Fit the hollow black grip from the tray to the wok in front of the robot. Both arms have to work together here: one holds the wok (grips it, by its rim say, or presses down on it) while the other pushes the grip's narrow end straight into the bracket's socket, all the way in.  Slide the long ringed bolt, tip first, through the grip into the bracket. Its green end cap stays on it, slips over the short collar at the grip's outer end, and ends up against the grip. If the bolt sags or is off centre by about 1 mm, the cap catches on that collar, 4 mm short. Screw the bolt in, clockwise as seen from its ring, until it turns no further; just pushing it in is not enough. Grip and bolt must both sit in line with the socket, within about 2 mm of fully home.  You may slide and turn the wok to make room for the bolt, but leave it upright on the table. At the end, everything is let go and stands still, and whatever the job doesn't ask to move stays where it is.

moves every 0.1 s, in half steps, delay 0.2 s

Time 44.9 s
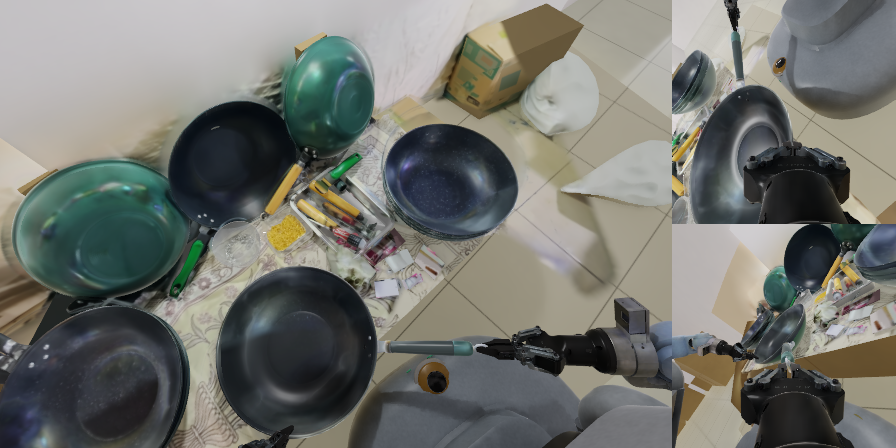C565 R567652259404528503524573565008e684555279 L483667226549575545496553415003e468547131

L501502497
L501502497
L501502497
L501502497
L501502497
L501502497
R499498498500500500528 L501502497500502500533
R499498498500500500528 L501502497500502500533
R501498497500500500523 L500500500500500500526
R504500500499500498507 L496492514502498499509
L495492512
L496494509
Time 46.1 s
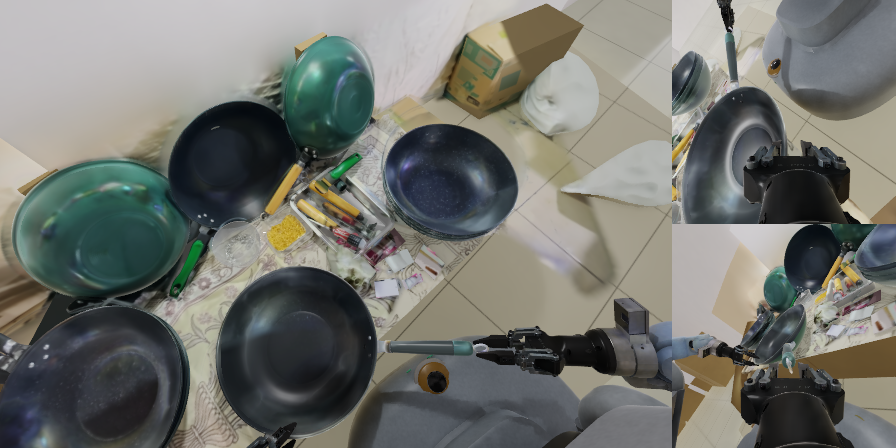C565 R566651259404528504524573564034e684555279 L483669223549576543495551414034e468547131

L498496505
L499498503
R513498499 L499484494
R525494500 L497472486
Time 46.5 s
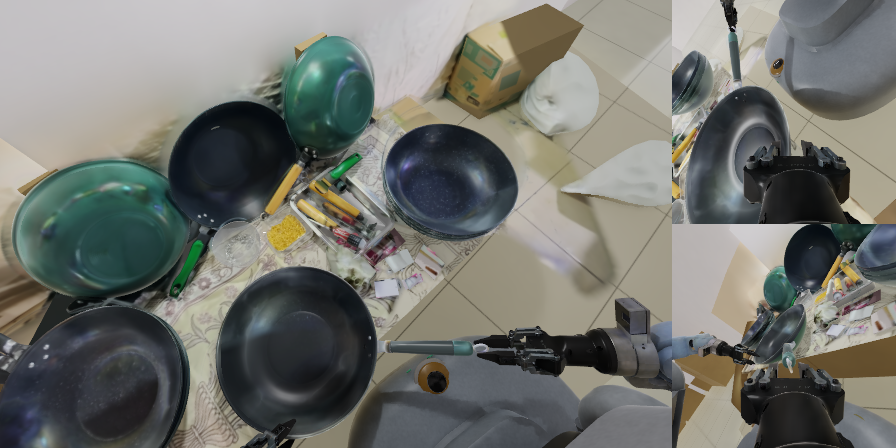C565 R566651259404528504524573564034e684554279 L483668225549575544496552415036e467546131

R552484498 L498448469
R571478497e529456486 L502428455e426346535
R562484495e528462480 L506440458e422352558
R542490497 L513466458
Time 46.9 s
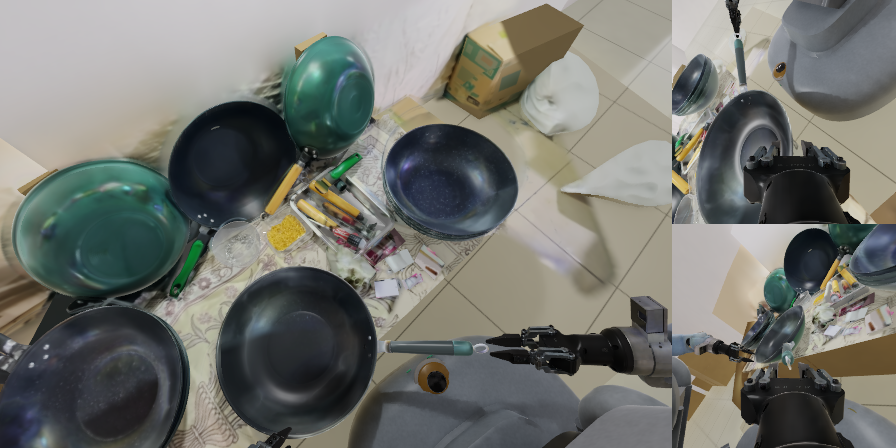C565 R574649259404528504524573564034e686550280 L481659222548575545497553416036e463536132

R518494499 L516488471
R507498501 L507500484
L505502493
L503502496
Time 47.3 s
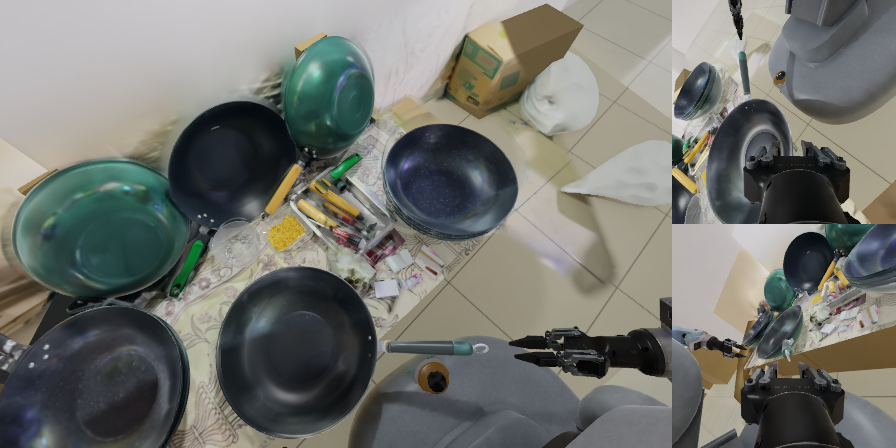C565 R581647259404529503524573564034e690545278 L482652217549575544495553415036e452516142

L503502496
L503502496
hold
hold
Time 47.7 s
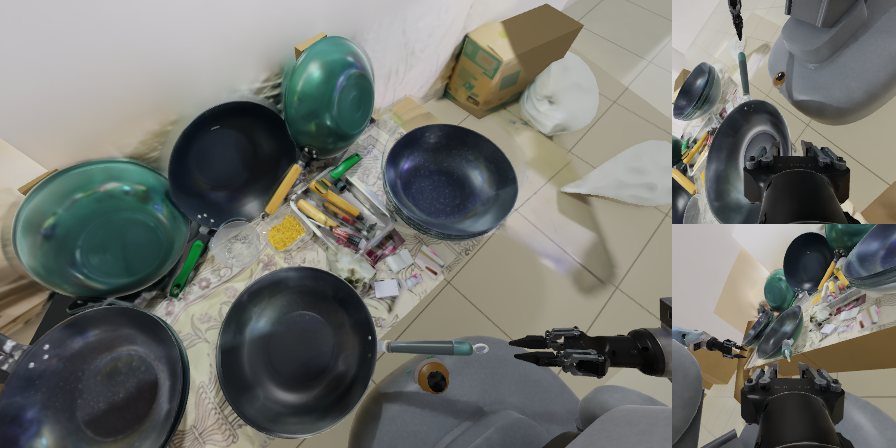C565 R581647259404529503524573564034e690545278 L482652216549575544496552415036e452515142

hold
hold
hold
hold
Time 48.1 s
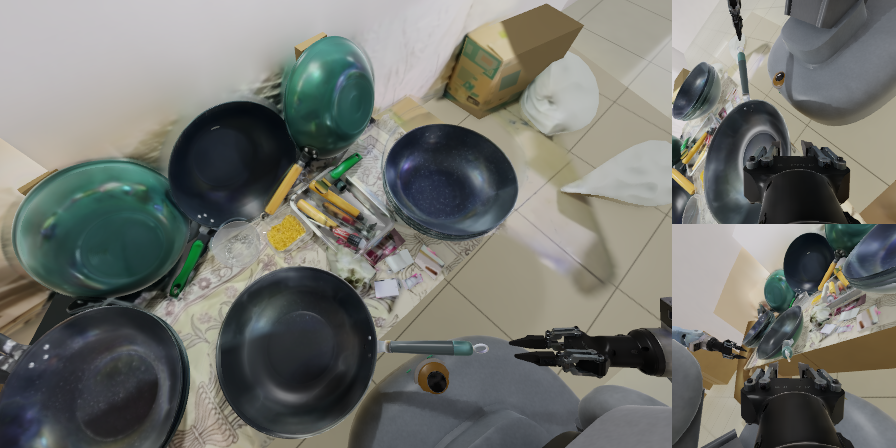C565 R581647259404528504524573564034e690545278 L483653216549575544496552415036e452515142

hold
hold
hold
hold
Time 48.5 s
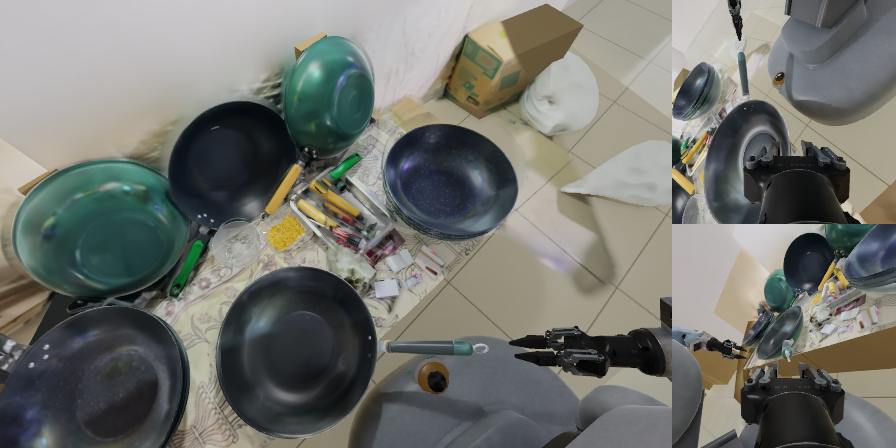C565 R581647259404528504524573564034e690545278 L483653216549575544496552415036e452515142

hold
hold
hold
hold
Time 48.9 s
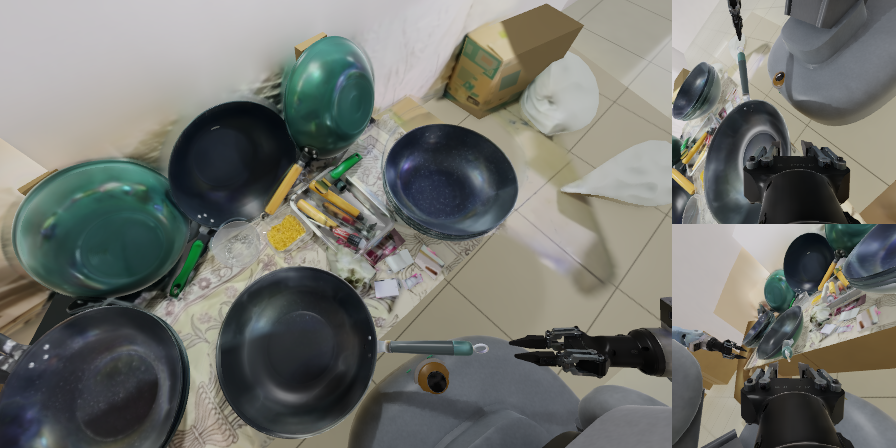C565 R581647259404528504524573564034e690545278 L483653216549575544496552415036e452515142

done
